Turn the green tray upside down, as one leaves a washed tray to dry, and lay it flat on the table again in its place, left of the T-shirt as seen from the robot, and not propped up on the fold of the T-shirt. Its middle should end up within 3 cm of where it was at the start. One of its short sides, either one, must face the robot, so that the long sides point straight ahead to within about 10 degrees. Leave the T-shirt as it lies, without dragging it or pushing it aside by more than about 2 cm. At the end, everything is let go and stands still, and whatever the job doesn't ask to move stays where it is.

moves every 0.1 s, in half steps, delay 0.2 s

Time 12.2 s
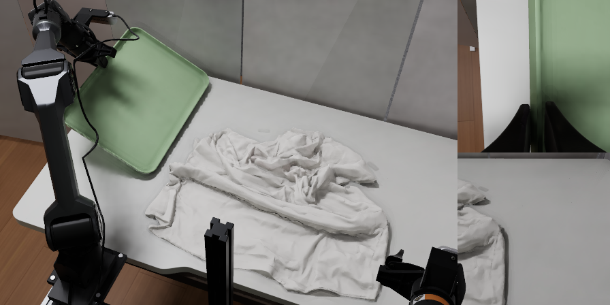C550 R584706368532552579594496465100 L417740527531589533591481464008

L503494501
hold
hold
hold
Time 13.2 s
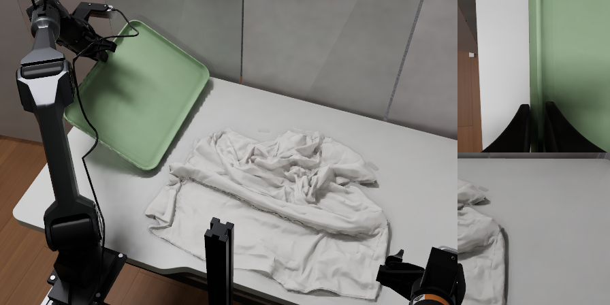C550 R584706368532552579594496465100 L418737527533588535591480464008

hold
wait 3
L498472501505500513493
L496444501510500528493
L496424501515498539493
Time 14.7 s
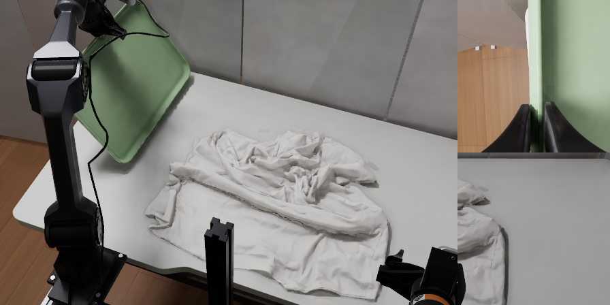C550 R584706368532552579594496465100 L420715525496588547590524463008

L522444501523500549493
L525448500525500549493
L528452501525502549493
L530458500525502549493
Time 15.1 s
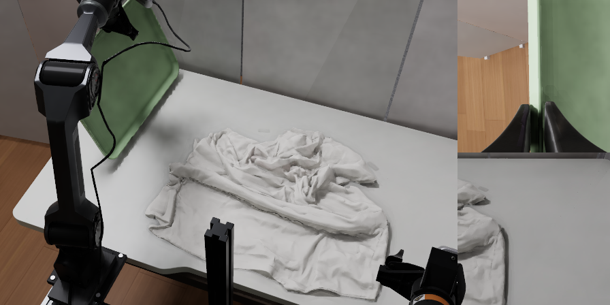C550 R584706368532552579594496465100 L425708523475581554581547466008

L532462502526504550493
L534470499526504550493
L535476498526504550493
L535488497526504550493
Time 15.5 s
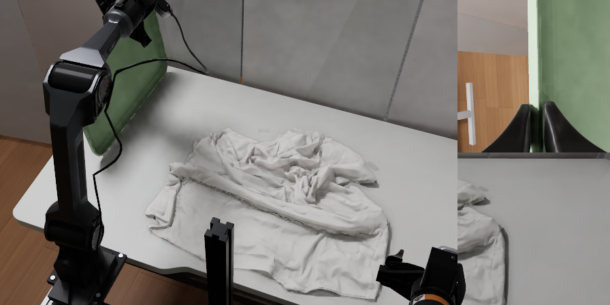C550 R584706368532552579594496465100 L431705521458568560568568471008

L532496495524504551493
L522496503517504538493
L516502505514504535493
L515506506512502534493
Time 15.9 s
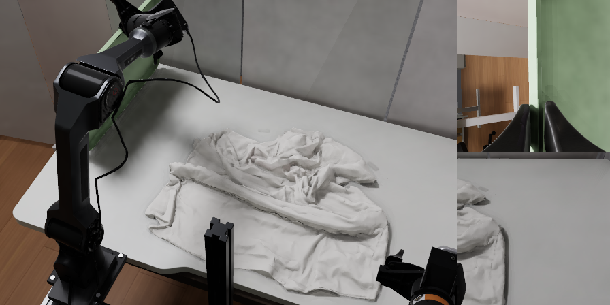C550 R584706368532552579594496465100 L437705519446550568551583479008

L516510503512502536493
L516508505511504532493
L511504507508504525493
L507502508506504519493
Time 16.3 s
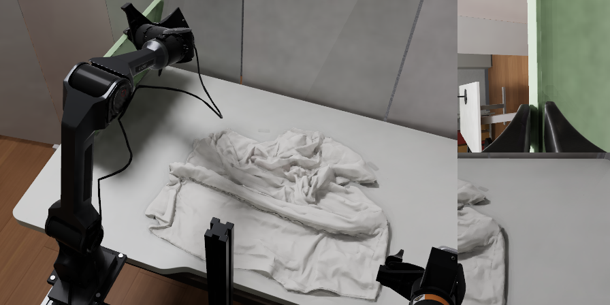C550 R584706368532552579594496465100 L439708518441540570541590483008

L503502509503504516493
L503506509503504516493
L503510509503504514493
L503510508503504514493
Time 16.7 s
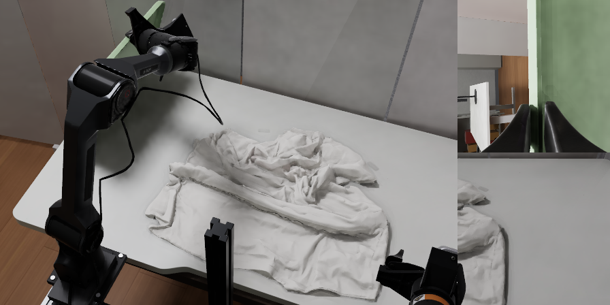C550 R584706368532552579594496465100 L440709517439536571537591485008

L503508508500504513493
L503508508500504513493
L503508508500504513493
L503508508500504513493
